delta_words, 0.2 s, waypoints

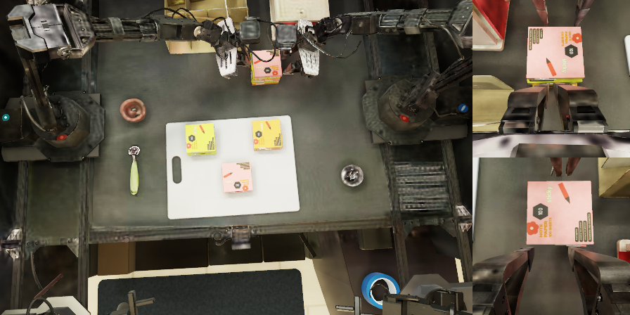R 139 937 458, -51 86 -4, -7 1 100, 40. L 33 935 466, 62 79 3, 6 -1 -100, 4. Camera 1002, 0 98 20, 100 0 0

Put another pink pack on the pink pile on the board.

R right 0 tipaway 0 close 1 L right 1 down 6 near 2 tipaway 0 close 1
